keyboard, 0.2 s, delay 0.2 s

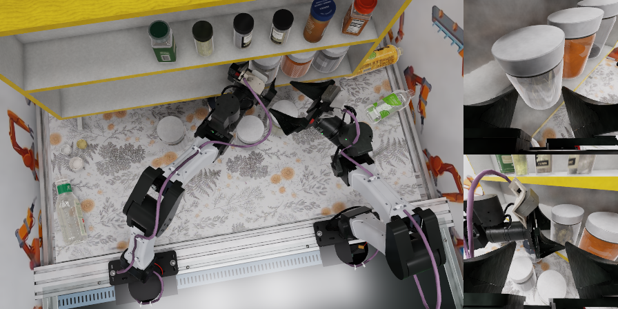R 136 869 344, -78 -20 59, 59 8 80, 92. L 82 938 447, 54 -1 84, 84 13 -53, 83. Camera 1130, 0 98 22, 100 0 0

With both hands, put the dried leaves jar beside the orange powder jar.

R> x1 L> x4
